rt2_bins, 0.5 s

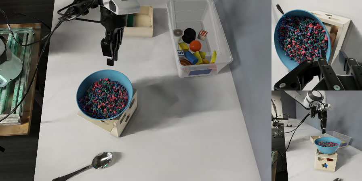R 489 -196 237, -11 -43 -89, 32 84 -44, 30. Camera 530 -640 884, 3 46 -89, 100 -7 0

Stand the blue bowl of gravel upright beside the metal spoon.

0 128 128 128 128 128 128 168
